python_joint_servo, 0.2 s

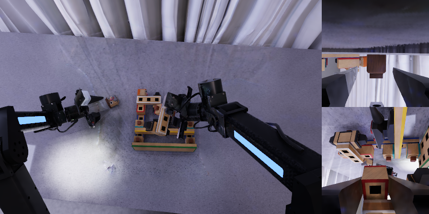R joints 17 111 67 -11 -40 -50, 395 -11 132, 23 76 -61, -97 22 -9, 31. L joints 18 140 74 6 67 56, 473 249 33, 49 -80 -36, 85 53 -1, 63. Camera 150 -6 709, 42 3 -91, 2 -100 -2
right.servo_j([0.300, 1.932, 1.178, -0.199, -0.694, -0.865])
right.gripper.move(0.031)
left.servo_j([0.322, 2.447, 1.300, 0.103, 1.163, 0.985])
left.gripper.move(0.063)

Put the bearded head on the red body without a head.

right.gripper.move(0.017)
left.servo_j([0.299, 2.463, 1.302, 0.166, 1.151, 0.937])
left.gripper.move(0.064)
